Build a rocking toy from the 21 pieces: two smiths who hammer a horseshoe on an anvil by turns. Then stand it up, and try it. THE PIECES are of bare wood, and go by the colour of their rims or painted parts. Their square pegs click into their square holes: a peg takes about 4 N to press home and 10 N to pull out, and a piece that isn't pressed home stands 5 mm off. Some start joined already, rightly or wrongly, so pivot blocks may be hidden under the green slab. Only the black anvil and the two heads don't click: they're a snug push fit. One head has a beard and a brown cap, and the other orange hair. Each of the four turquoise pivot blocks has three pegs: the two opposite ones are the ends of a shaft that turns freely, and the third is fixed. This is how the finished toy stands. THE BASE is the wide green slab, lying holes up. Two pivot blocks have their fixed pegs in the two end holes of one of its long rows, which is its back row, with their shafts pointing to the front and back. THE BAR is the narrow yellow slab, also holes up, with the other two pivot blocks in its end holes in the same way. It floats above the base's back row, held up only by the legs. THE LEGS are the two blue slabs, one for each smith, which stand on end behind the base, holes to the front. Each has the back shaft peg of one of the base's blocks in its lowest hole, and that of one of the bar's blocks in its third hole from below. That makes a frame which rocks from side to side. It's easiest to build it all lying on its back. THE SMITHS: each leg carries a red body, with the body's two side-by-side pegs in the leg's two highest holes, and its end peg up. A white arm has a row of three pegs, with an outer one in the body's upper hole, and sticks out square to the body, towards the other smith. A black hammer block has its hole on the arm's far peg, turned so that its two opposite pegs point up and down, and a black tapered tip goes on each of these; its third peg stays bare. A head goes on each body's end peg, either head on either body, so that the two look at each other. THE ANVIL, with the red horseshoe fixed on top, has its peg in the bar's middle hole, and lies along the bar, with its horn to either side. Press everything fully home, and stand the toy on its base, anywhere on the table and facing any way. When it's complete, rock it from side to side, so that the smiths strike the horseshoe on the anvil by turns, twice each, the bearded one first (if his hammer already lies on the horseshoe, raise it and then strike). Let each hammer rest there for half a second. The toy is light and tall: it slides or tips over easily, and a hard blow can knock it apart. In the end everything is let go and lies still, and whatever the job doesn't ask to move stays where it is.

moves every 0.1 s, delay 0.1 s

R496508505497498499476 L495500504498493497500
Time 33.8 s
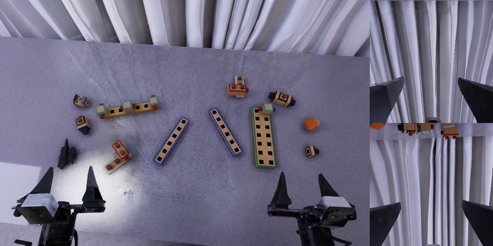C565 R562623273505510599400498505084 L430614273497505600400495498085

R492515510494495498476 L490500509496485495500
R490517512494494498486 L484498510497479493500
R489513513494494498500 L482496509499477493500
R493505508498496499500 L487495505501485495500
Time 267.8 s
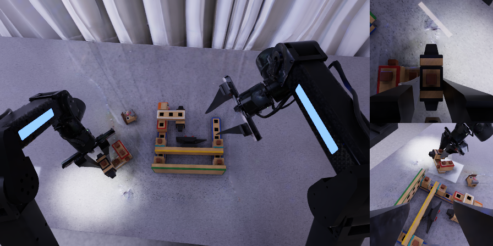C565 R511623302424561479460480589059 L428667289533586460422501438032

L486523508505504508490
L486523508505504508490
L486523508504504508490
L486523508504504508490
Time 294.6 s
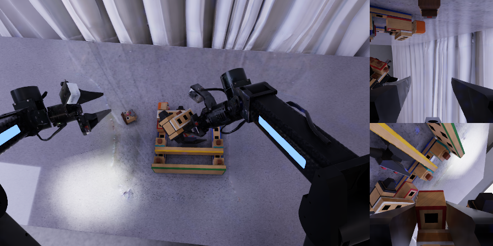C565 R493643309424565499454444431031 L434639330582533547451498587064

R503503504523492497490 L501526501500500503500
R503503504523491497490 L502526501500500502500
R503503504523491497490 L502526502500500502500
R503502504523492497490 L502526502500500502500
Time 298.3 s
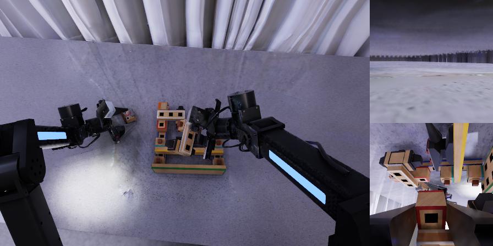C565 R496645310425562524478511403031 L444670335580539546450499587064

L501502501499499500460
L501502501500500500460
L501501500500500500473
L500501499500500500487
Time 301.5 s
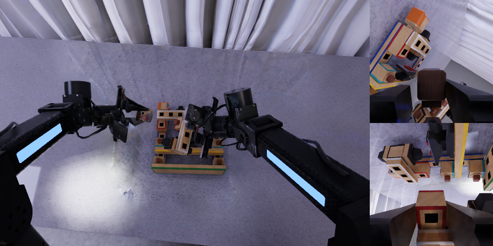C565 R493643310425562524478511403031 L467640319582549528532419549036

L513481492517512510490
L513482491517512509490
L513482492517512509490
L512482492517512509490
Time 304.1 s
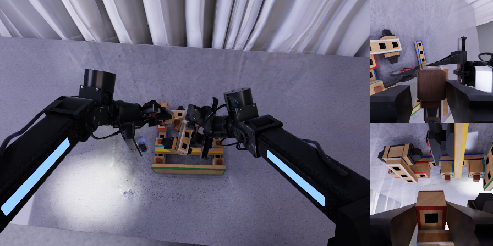C565 R493643310425562524478511403031 L482627309576560526565428477036

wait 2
L503501499501499498490
L505503499502499496490
L505504499501499496490
L504502500
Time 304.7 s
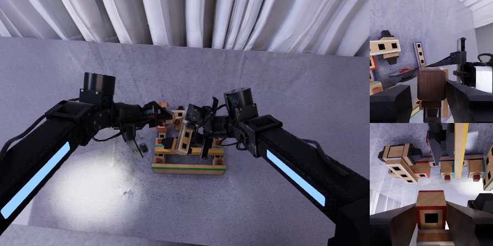C565 R493643310425562524478511403031 L483628309577557528563426477036

L503500499
L503501499
L503501498
L503502498
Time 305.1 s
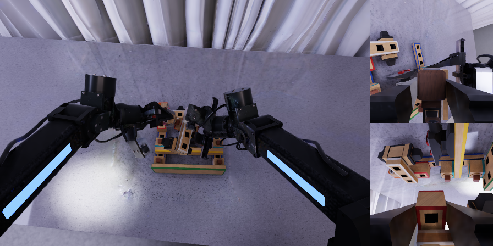C565 R493643310425562524478511403031 L484628309577556529563426477036

L502502498
L502502499
L502502499
L503502498
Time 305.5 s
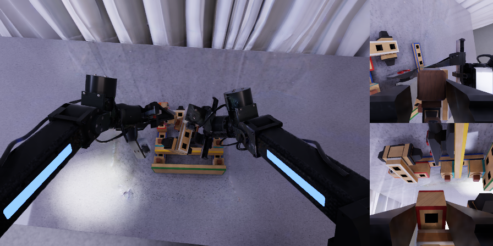C565 R493643310425562524478511403031 L484628309578556529563426477036

L502502498
L502502499
L501501500
L502502499
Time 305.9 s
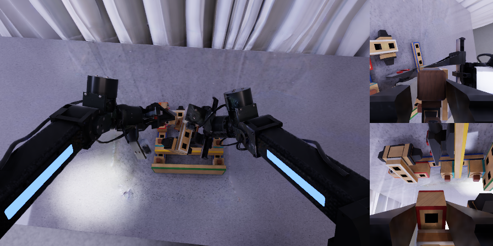C565 R493643310425562524478511403031 L485628309578556528562425477036

L502503498
L502503498
hold
hold
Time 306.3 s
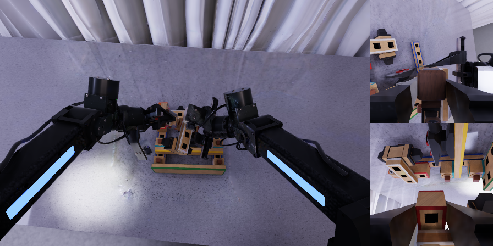C565 R494643310425562524478511403031 L485629308578556528562425477036

hold
hold
L502502500
L503503501
R495494500501498502490 L505506498499501500490
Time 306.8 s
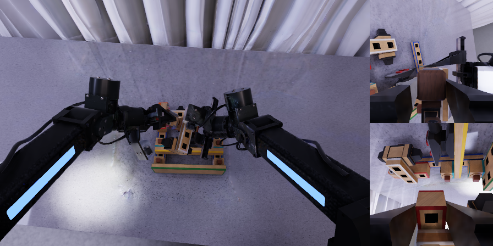C565 R493643310425562524478511403031 L485629308578556528562425477036

R492490499502497504490 L507508496498502500490
R492490498502497504490 L506508496497502500490
R489487497503495506490 L506509494496502500490
R488484497503495507490 L505509493496502500490
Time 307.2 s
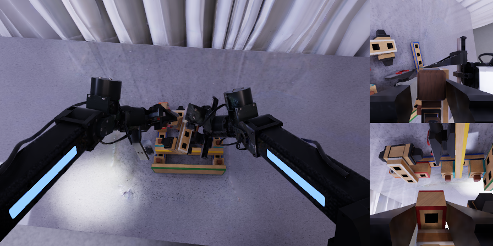C565 R494643310426562525478512403031 L486630308578556528562425476036

R486482497503494508490 L506509492496502500490
R486481497504494508490 L506509491495502500490
R485479496504493509490 L506510490495502500490
R483477496505492510490 L507511490495503500490
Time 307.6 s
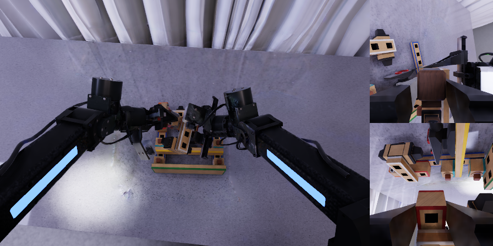C565 R493642310425562525478512403031 L486630308578556528562425476036

R482476495505492510490 L507511489494503500490
R482476495505492510490 L507511489494503500490
R482476496505492510490 L507511489495503500490
R482476495505492510490 L507511489495503500490
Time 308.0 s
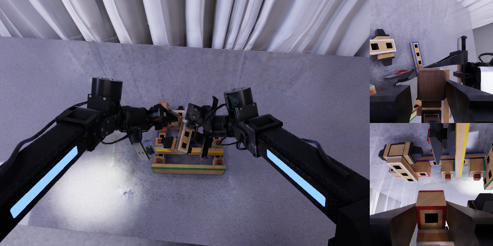C565 R493642310425562525478512403031 L486630308578556528562425476036

R482476495505492510490 L507511489495503500490
R482476495505492510490 L507511489495503500490
R482477495505492510490 L507511489494503500490
R482476495505492510490 L507510489494503500490
R482476496505492510490 L507510489495503500490
R482476495504492510490 L507511489495503500490
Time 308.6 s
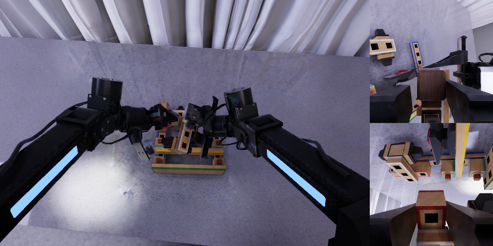C565 R493642310425562525478512403031 L486630308578556528562425476036

R482477495504492510490 L507511489495503500490
R486481496504494508490 L505508492496502500523
R488485497503495507490 L504507493497502500523
R494491499502497504490 L502504497498501500516
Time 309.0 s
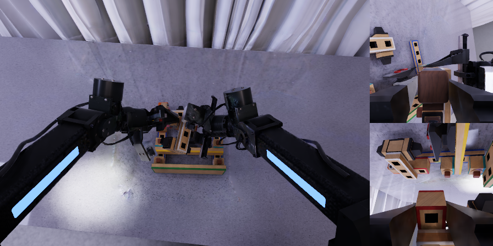C565 R491640310423559524480513403031 L487631307578556526562425477056

R498498500500499501490 L500502500
R500500500500500500490 L500501500500500500500
R502503500499501499490 L499500501
R504506501498501498490 L499500502501500500500
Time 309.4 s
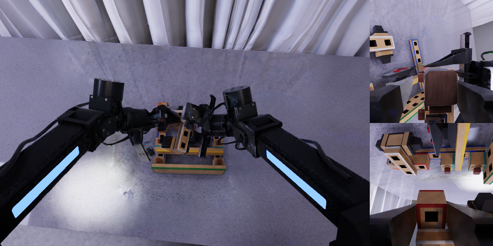C565 R491640310423559524480514403031 L487630307578556526562425477057

R505507501498502497490 L499499502
R504506501 L499499502
R502504500
R501503499
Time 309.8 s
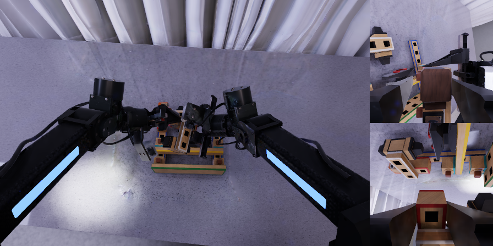C565 R492641310425561525479513403031 L487630308579556527562425476057

R501503499
R501503499
R501503499
R501503499
R501502500
hold
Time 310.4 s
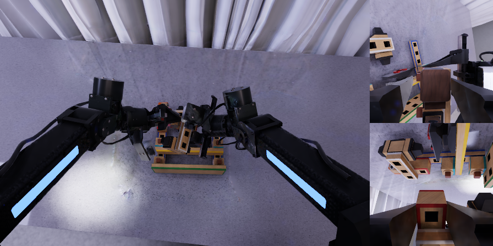C565 R492641310425561525479513403031 L487630308579556527562425476057

hold
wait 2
R500499500 L493495498
R499498500 L487490495
L479484492
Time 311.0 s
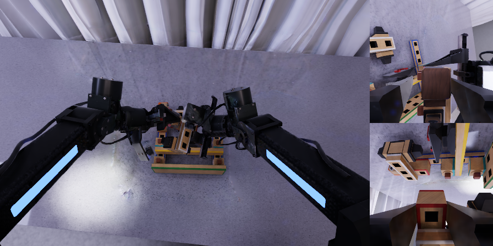C565 R493642310425562524478512403031 L485629307578556526562425477057

L477480491
R499498501 L481487494497494499500
R499498501 L487495496492487499500
R507498504497504499490 L489499499489482498500
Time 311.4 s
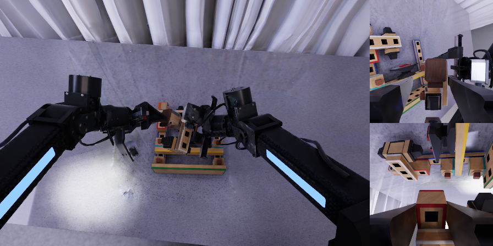C565 R493641310425561525478512403031 L478624305577556529562423484057

R516499506493507497490 L488500502489480499500
R522500508491510496490 L487500503489480498500
R522500508490510496490 L487501503489480498500
R519501507489510496490 L487502503489480498500
